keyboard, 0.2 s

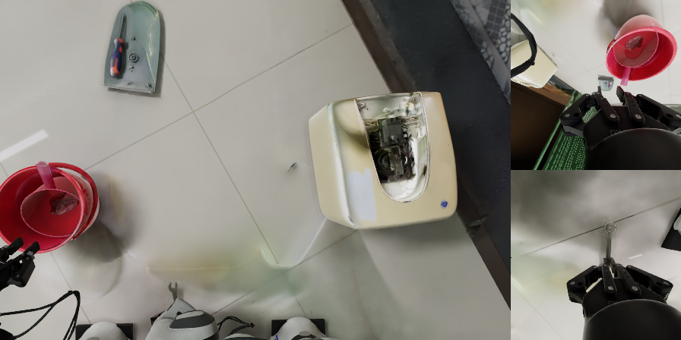R -153 1290 -388, 0 100 0, -98 0 -18, 11. L -438 937 -136, 35 76 55, -94 29 19, 40. Camera 1336, 7 100 3, 100 -7 0

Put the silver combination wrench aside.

R> d9 s24 q5 x11
